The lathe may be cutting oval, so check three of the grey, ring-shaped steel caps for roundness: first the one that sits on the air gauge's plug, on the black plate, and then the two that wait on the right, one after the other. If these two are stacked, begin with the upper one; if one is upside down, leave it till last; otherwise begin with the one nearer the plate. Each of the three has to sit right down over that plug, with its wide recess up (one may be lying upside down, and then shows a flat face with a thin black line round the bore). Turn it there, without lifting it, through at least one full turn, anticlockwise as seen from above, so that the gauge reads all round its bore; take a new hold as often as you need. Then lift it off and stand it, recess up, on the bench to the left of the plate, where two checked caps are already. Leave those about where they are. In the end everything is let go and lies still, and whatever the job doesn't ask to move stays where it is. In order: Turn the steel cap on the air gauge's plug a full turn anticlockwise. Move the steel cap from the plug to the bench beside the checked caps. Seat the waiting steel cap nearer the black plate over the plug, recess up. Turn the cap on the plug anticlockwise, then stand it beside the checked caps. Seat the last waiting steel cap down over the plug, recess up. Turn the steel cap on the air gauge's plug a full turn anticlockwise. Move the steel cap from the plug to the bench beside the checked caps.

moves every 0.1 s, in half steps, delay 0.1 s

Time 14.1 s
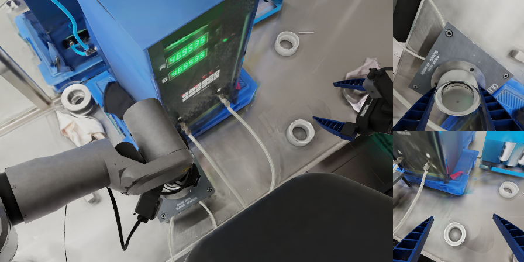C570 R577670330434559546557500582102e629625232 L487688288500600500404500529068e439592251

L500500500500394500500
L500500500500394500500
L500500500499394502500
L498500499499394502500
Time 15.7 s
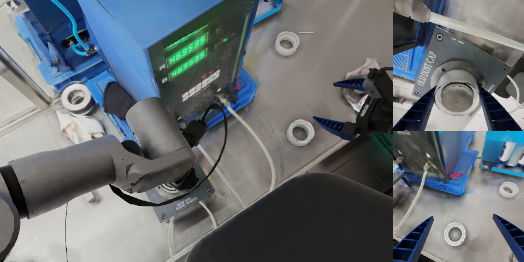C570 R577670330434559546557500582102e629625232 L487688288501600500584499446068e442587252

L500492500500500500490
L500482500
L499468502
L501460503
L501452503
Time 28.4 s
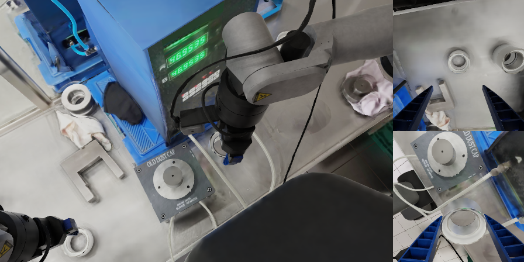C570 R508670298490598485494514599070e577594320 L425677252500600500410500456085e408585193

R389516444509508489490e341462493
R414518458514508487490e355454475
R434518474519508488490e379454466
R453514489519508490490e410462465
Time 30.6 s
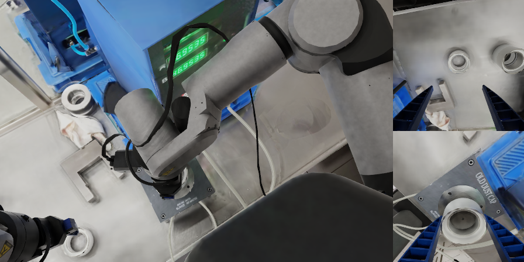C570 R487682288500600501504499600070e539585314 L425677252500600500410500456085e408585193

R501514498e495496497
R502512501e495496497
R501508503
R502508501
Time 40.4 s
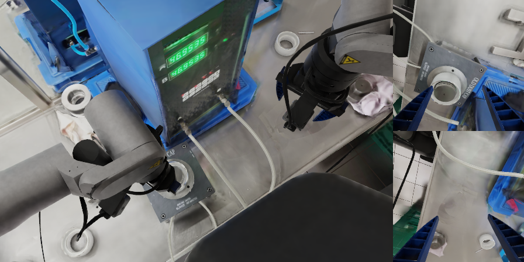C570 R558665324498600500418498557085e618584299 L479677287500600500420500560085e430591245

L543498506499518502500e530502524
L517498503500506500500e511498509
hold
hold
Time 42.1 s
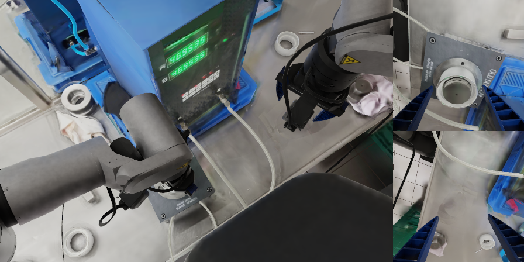C570 R558665324498600500418498557085e618584299 L486685288500600500427500569085e437592251

L501514498
L502514497
L501512498
L501508498
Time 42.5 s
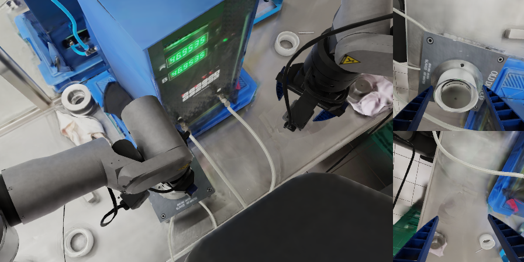C570 R558665324498600500418498557085e618584299 L486687288500600500427500569085e438593251

L501506498
L501504498500502500494e503492502
L501504498500502500494e503492502
L501500498500500500488
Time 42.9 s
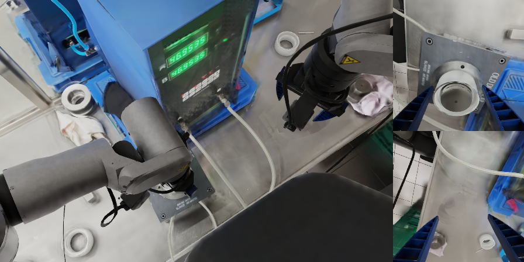C570 R558665324498600500418498557085e618584299 L486688288500600500427500569082e438593251

L504500498500500500488
L503502499500500500488
L500502500500500500488
L500500500500500500488
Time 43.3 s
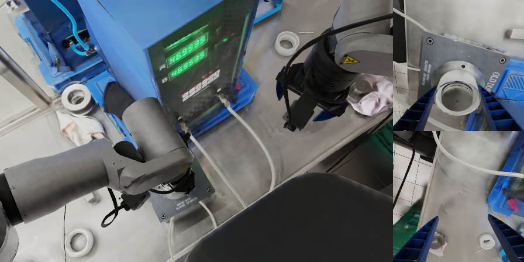C570 R558665324498600500418498557085e618584299 L486688288500600500428500569070e438593251

L500500500500500500494
L500500500500500500494
L500500500500452500494
L500500500500404500504
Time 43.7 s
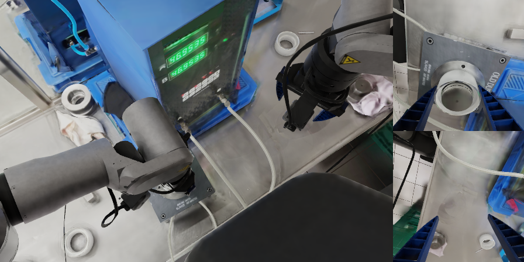C570 R558665324498600500418498557085e618584299 L486688288500600500422500563070e438593251

L500500500500392500500
L500500500500394500500
L498500499500394500500
L498500499500394500500
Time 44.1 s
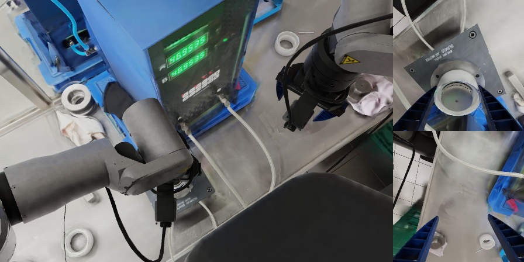C570 R558665324498600500418498557085e618584299 L486688288500600500401500487070e439591251

L500500500499394502500
L500500500499392502500
L500498500500392500500
L498498499500394500500
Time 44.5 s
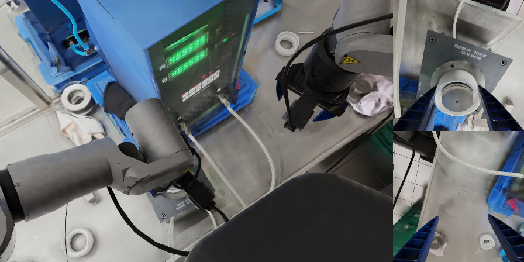C570 R558665324498600500418498557085e618584299 L487688288500600500443500418070e440589252

L500498500500394500500
L500498500500394500500
L500500500499392502500
L499500502499392502500e503504502
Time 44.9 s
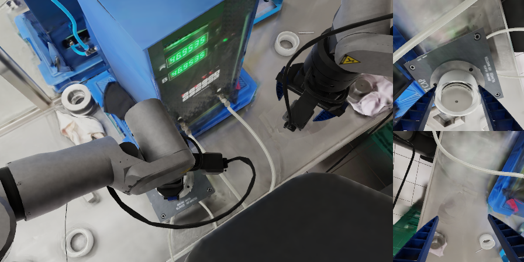C570 R558665324498600500418498557085e618584299 L487688288501600500522499402070e441587252

L499498502502394501500e497506501
L500500500500394500500
L501500498500440500500
L500498500500488500500
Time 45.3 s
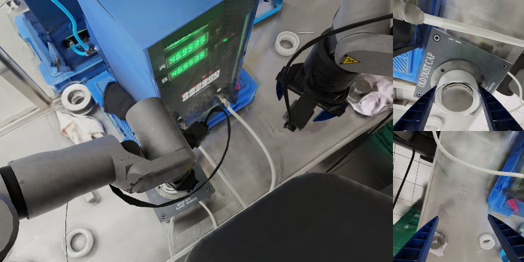C570 R558665324498600500418498557085e618584299 L487688288500600500583500444070e442588252

hold
hold
hold
hold
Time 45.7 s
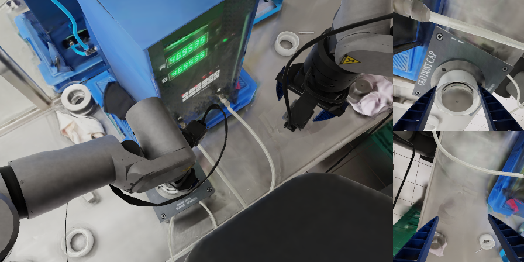C570 R558665324498600500418498557085e618584299 L487688288500600500584500446070e442587252

L500490500500500500490
L500482500
L499468502
L499462502
L500454500
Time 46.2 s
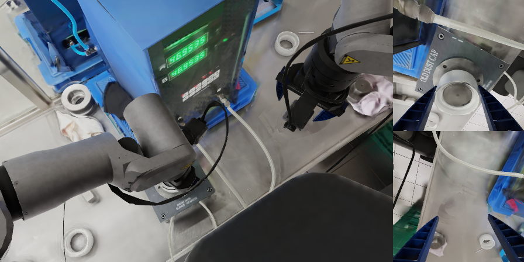C570 R558665324498600500418498557085e618584299 L487684288500600500584499446070e441585252

L500448500
L477452487502514501490
L456460477503528499490
L464478482500518500490
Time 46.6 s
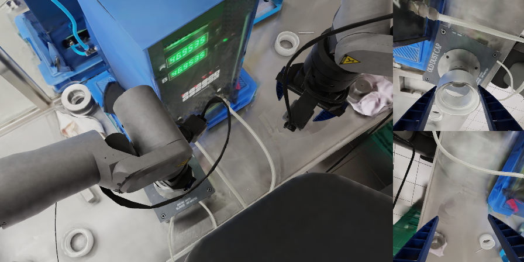C570 R558665324498600500418498557085e618584299 L484675286500600500580500440070e438580248

L465496480500514500490
L453508469500522500490
L447510468500520500490
L450514467501520498490
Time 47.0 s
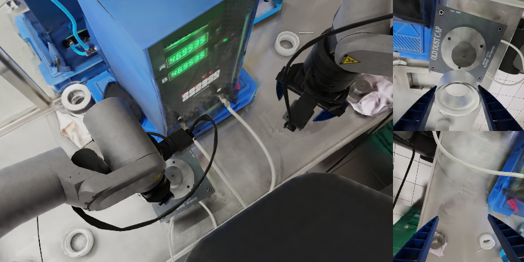C570 R558665324498600500418498557085e618584299 L473674280500600499569500427070e429579240

L446516465501522498490
L446516465500520500490
L450520471500520500490
L446528469500522500490
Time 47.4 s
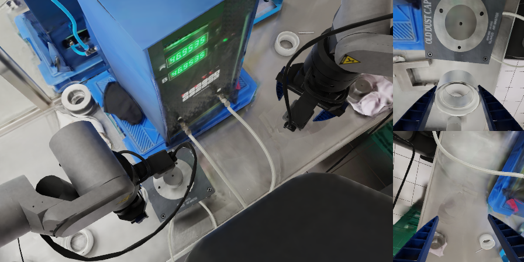C570 R558665324498600500418498557085e618584299 L464677274500600500557500418070e422580232

L450528471498518499490
L451532472498520499490
L449538476500522500490
L455536474500518500490e472534464
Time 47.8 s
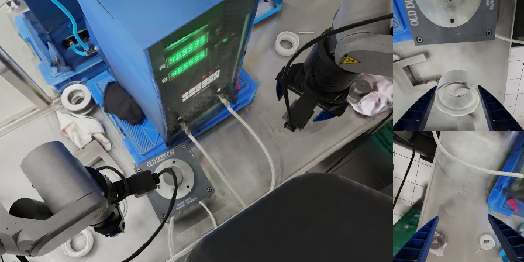C570 R558665324498600500418498557085e618584299 L453683269500600500543500410070e416583224

L466546479500520500490e476542473
L473558482500524500490
L477556484498520499490
L486558492498518499490
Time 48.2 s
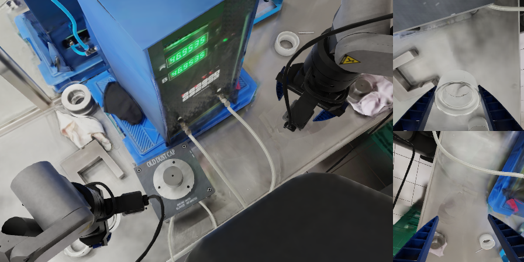C570 R558665324498600500418498557085e618584299 L446693264500600500527500404070e412591220

L496568500500522500490
L502564497500522500490e497558505
L500550496498510499490e495554497
L504540498
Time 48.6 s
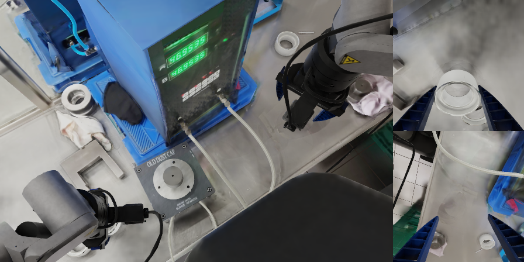C570 R558665324498600500418498557085e618584299 L444706264500600500513500401070e412599221

L503528502
L502520501
L500512500
L500506500
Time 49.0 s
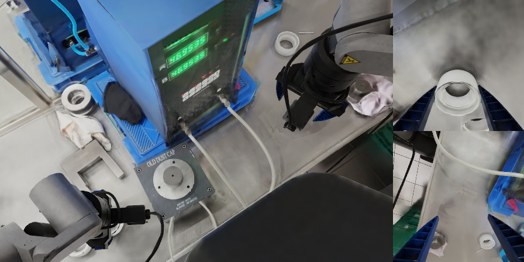C570 R558665324498600500418498557085e618584299 L444711264500600499513499401070e412604221

L502502501500500500514e498514492
L502502501502500501509e498512492
L502502501501500498505
hold
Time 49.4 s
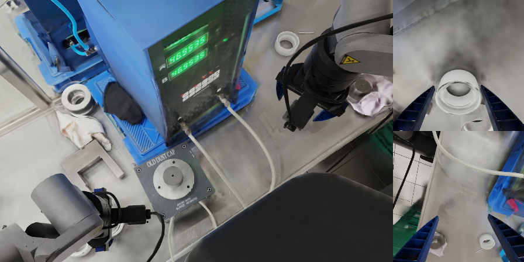C570 R558665324498600500418498557085e618584299 L445712264500600500513500401079e412605221

L496498502
hold
L500460500500500500507
L501422498500500500507
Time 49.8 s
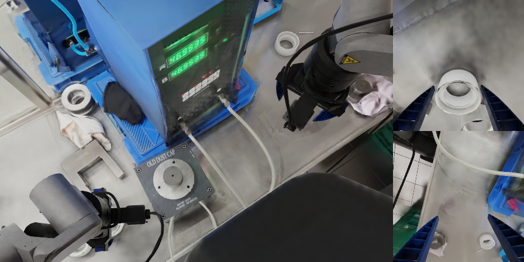C570 R558665324498600500418498557085e618584299 L445710263501600499513499401080e412604220

L500392509503500502505
L499382506
L501378507
L499380506
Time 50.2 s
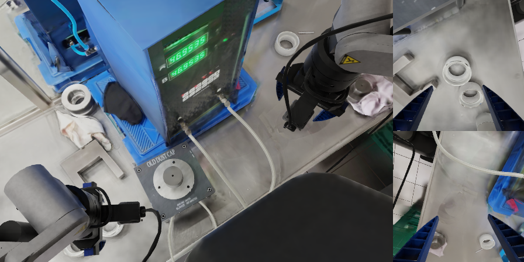C570 R558665324498600500418498557085e618584299 L445686263500600499514499401085e411592215

L501428507503550499500
L499476506503596499500
L501500498498606499500
L503502499498608499500
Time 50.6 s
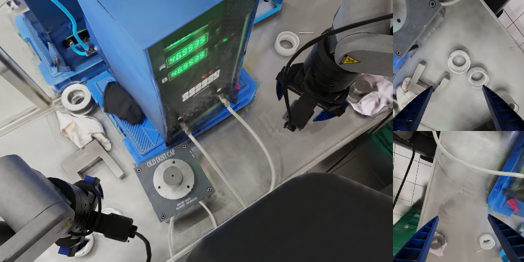C570 R558665324498600500418498557085e618584299 L444677264500600500467500406085e411586212

L502500501500606500500e502490501
L502500501500606500500e503488499
L500498500500608500500
L500500500500606500500
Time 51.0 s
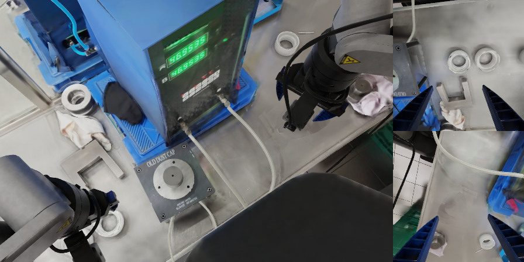C570 R558665324498600500418498557085e618584299 L444677264499600500408499461085e411586212

L499500502501558498500
L500500500499510497500
hold
hold
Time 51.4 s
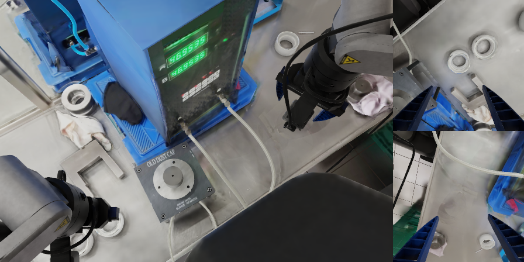C570 R558665324498600500418498557085e618584299 L444677264500600500400500496085e411586212

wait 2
R495502504500504504500e501496498
R483510518498518512500e503504499
R473518540495538520500e503520502
R464528560492556530500e506536501
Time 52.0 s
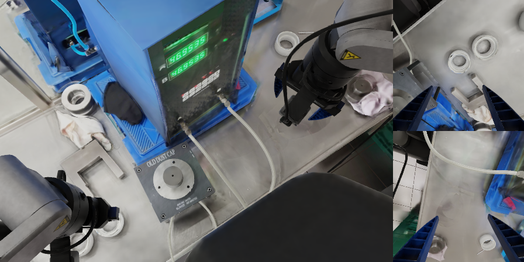C570 R555667328489599500427492568085e619586298 L444677264500600500400500496085e411586212

R465536581491570536500e509546500
R481546602490582538500e511554497
R505556618487592539500e511560493
R536566626488598537500e511562488
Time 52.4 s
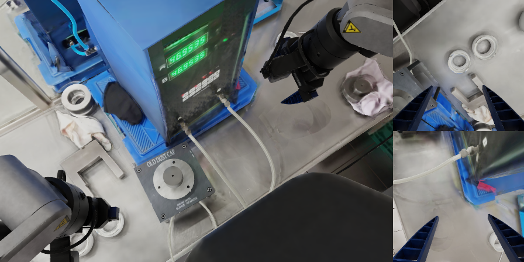C570 R549675349463593508481484597085e621596298 L444677264500600500400500496085e411586212

R570574627490598534500e512560484
R600580616490596529500e511558481
R621584599492590523500e510554478
R628580575495580518500e507548479
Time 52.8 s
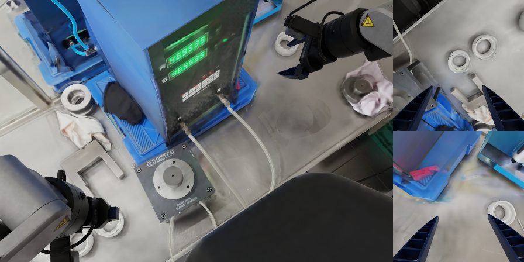C570 R567690374456584532551494586085e623607295 L444677264500600500400500496085e411586212

R622572553497568514500e507540479
R601556532498550508500e504530484
R564534513498530503500e503518490
R525514505499512502500e502506497
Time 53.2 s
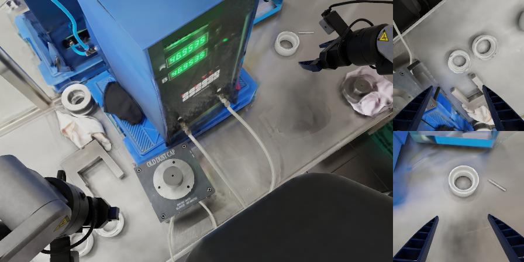C570 R587701381465582545579500561085e624613292 L444677264500600500400500496085e411586212

R505502503
hold
hold
hold
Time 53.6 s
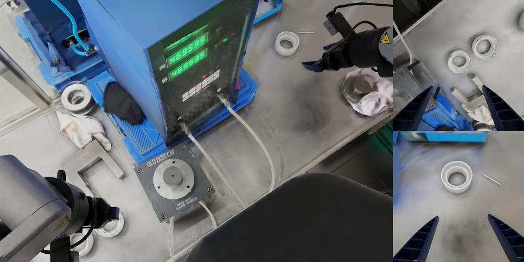C570 R588702381465582545580500560085e623615292 L444677264500600500400500496085e411586212

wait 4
R493504508
R486510517
R480512519
R478512518
R480512519
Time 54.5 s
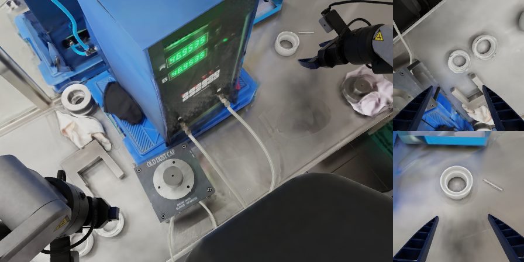C570 R585703385465582546580500560085e621617294 L444677264500600500400500496085e411586212

R480514519
R480514519
R478512518
R478512518
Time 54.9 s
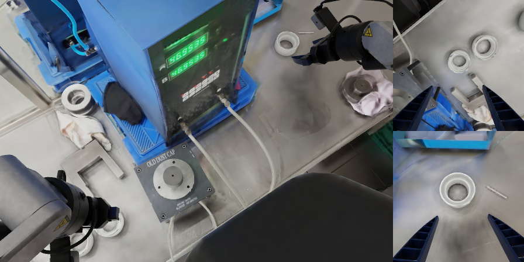C570 R581706389465582546580500560085e617621297 L444677264500600500400500496085e411586212

R480512519
R480514519
R480514519
R478512518
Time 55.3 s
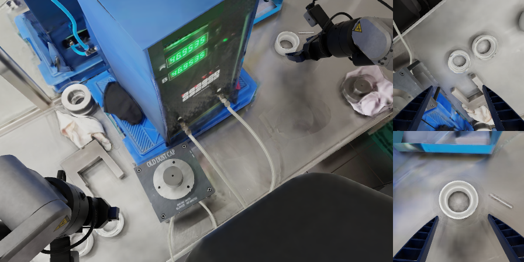C570 R578708393465582546580500560085e611624301 L444677264500600500400500496085e411586212

R478512518
R478512518
R478514518
R480514519
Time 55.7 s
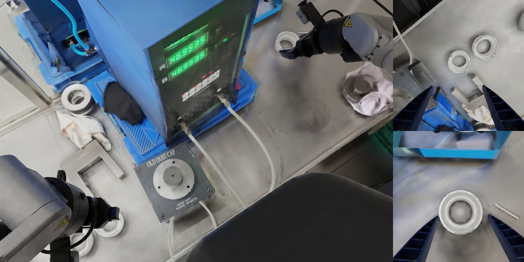C570 R574710398465582546580500560085e604627304 L444677264500600500400500496085e411586212

R480512519
R487508511500500500469
R493504501500500500469
R499502497500500500481
